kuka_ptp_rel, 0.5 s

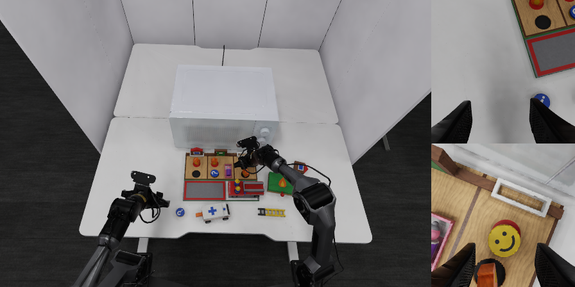R joints 25 117 -82 -5 36 6, 437 -107 71, 35 14 -92, 38 -92 0, 52. L joints -14 54 -35 0 45 2, 226 259 192, 52 -11 -85, -21 -98 0, 50. Camera -93 47 1073, 52 -1 -85, 2 -100 2

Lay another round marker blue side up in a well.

R: PTP_REL {A1 -0.08, A2 5.11, A3 0.09, A4 -0.66, A5 -5.18, A6 0.75}
R: GRIP(53.7)
L: GRIP(49.7)
